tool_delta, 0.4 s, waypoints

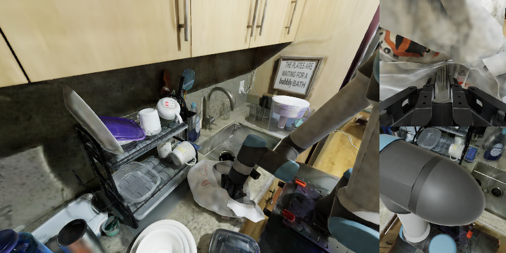R 146 617 415, -33 93 -18, 48 0 -88, 18. Camera 800, -1 51 86, 100 3 0

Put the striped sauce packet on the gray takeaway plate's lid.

R487537389494511493499
